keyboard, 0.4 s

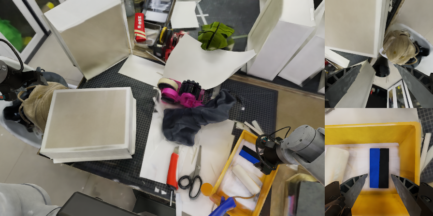R 365 755 158, -12 99 9, 58 0 81, 56. L -458 599 388, 11 94 32, -97 17 -16, 83. Camera 787, 0 90 44, 100 0 0

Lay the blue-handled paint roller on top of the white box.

R> a4 r43 s8 q3 j1
